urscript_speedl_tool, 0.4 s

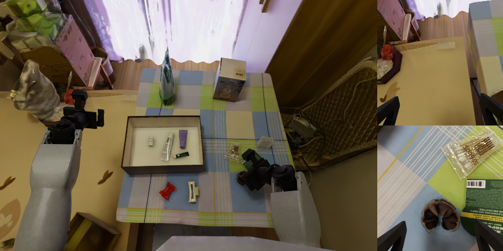R 264 763 193, -25 91 32, 78 0 62, 74. L -380 646 407, -8 62 78, 99 15 -2, 89. Base. Head 0 62. Camera 860, 2 88 47, 100 -2 0

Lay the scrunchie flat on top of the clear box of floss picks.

speedl(in_tool([-0.018, 0.001, 0.023, 0.00, -0.01, 0.01]), a=5) # right
rq_move(42) # right
speedl(in_tool([0.000, 0.000, 0.000, 0.00, 0.00, 0.00]), a=5) # left
rq_move(4) # left
set_base([0.000, 0.000, 0.000])
set_head([0.00, 0.00])
